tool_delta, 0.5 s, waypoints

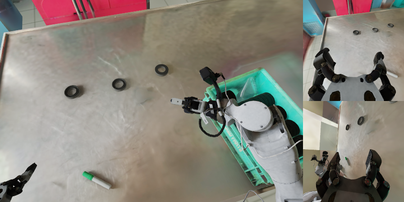R 97 564 318, -76 46 46, 61 74 26, 83. L -421 578 114, -2 24 97, 100 1 2, 120. Camera 791, 0 87 50, 100 0 0

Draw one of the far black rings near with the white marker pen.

R425473540503485547483
